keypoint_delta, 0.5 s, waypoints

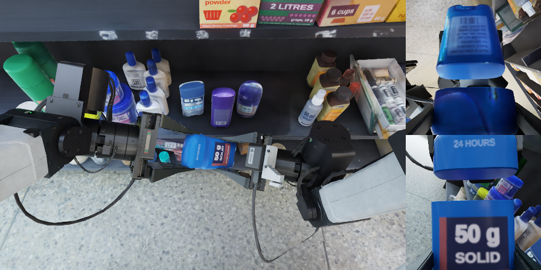R 37 429 226, -97 7 22, 15 -52 84, 56. L -23 371 203, 93 37 6, 16 -54 82, 57. Camera 554, 0 85 53, 100 0 0

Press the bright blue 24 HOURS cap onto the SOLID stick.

R499496498507476539495519467 L500500499493524468506479537
